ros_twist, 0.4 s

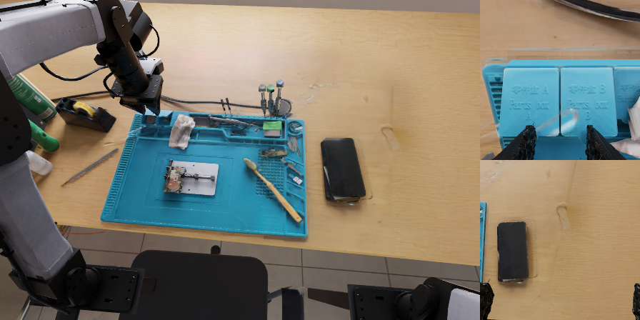R 270 -354 309, 47 1 -88, 0 -100 -2, 94. L 398 256 58, 0 1 -100, -4 -100 -1, 36. Camera 31 -9 557, 43 6 -90, 7 -100 -3

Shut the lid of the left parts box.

right_twist: {linear: {x: 0.000, y: 0.000, z: 0.000}, angular: {x: 0.00, y: 0.00, z: 0.00}}
right_gripper: {position: 0.094}
left_twist: {linear: {x: -0.014, y: 0.002, z: -0.045}, angular: {x: 0.00, y: 0.00, z: 0.00}}
left_gripper: {position: 0.038}
